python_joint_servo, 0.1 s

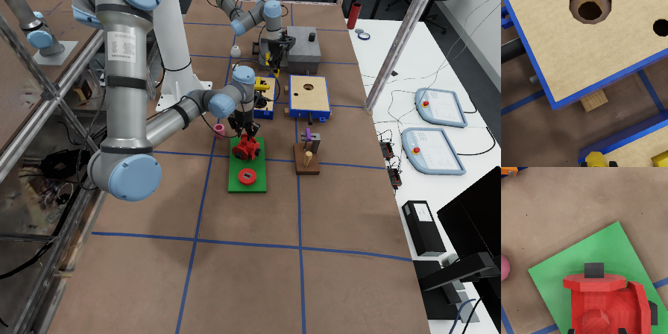R joints 39 -91 122 -84 117 -6, 355 -381 130, 1 0 -100, 92 -39 1, 42. L joints -35 -128 -97 -94 -108 -40, 492 117 121, 15 -6 -99, -46 -89 -1, 23. Camera 421 -1147 986, -3 58 -82, 100 6 1
right.servo_j([0.674, -1.588, 2.135, -1.465, 2.037, -0.102])
right.gripper.move(0.042)
left.servo_j([-0.610, -2.234, -1.690, -1.636, -1.877, -0.699])
left.gripper.move(0.023)

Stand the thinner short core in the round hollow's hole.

left.servo_j([-0.506, -2.420, -1.622, -1.568, -1.828, -0.577])
left.gripper.move(0.000)
